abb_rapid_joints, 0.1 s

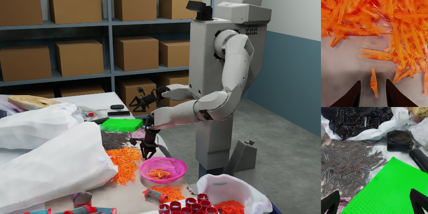R joints 32 -5 -3 126 -4 -26 0, 444 -251 156, 93 0 -37, 1 -100 2, 89. L joints 56 49 -96 -103 125 18 -59, 486 159 22, 22 1 -98, 2 -100 0, 33. Camera 951 1708 897, -31 -89 -34, -94 33 0
T_ROB_R: MoveAbsJ [31.7,-4.5,-3.4,125.9,-4.4,-26.1,0.4], vmax, fine, tool0;
T_ROB_R: g_MoveTo 89.2;
T_ROB_L: MoveAbsJ [56.3,48.6,-96.0,-102.9,125.5,18.3,-59.1], vmax, fine, tool0;
T_ROB_L: g_MoveTo 33.4;

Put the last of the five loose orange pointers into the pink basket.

T_ROB_R: MoveAbsJ [31.7,-4.7,-3.8,125.9,-4.7,-26.1,0.7], vmax, fine, tool0;
T_ROB_L: MoveAbsJ [55.7,48.4,-96.0,-102.2,125.2,17.7,-58.8], vmax, fine, tool0;
T_ROB_L: g_MoveTo 33.7;
